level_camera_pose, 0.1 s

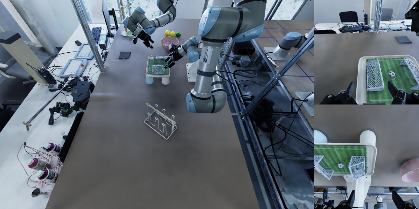R -42 779 1245, 70 71 -4, 6 0 100, 88. L 60 809 1004, -70 72 4, 7 1 100, 88. Camera 1004, -1 81 58, 100 1 0
R489695561570571496506500600088 L515702501430572504507501600088

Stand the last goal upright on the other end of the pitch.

L514693493
